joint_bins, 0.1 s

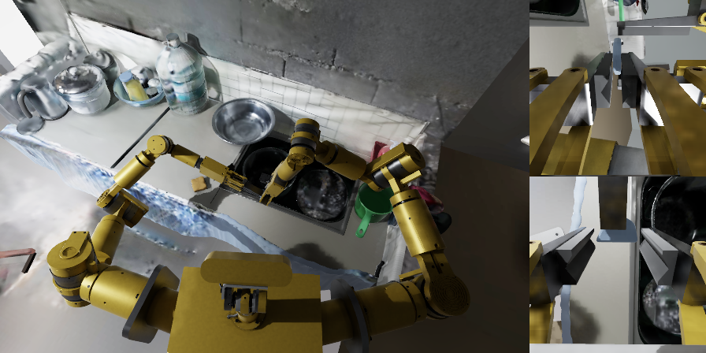R joints 6 90 30 -71 73 107 11, 381 -14 367, 22 24 -95, 93 -34 13, 44. L joints 23 67 -44 -72 -115 71 -26, 388 14 364, -29 -91 -30, -22 -24 95, 8. Camera -154 -31 1330, 54 2 -84, 6 -100 1

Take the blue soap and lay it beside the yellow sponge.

130 128 129 128 129 130 128 140 128 128 128 128 128 128 128 0
